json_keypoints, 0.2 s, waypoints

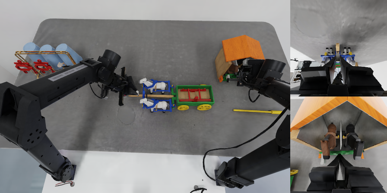R 423 -425 55, 65 1 -76, 0 -100 -2, 0. L 323 46 83, 1 -61 -79, 100 2 0, 11. Camera 3 -16 717, 43 3 -90, 3 -100 -2
{"right": {"points": [345.6, -426.5, 147.1, 423.1, -415.0, 55.6, 423.0, -435.0, 55.2]}, "left": {"points": [321.6, 119.7, 177.9, 338.5, 46.7, 82.9, 307.3, 46.0, 83.0]}}

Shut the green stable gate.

{"right": {"points": [348.1, -427.9, 151.7, 428.4, -419.0, 62.4, 428.0, -439.0, 62.3]}, "left": {"points": [321.3, 118.9, 178.3, 332.5, 46.4, 82.9, 312.5, 46.0, 82.9]}}
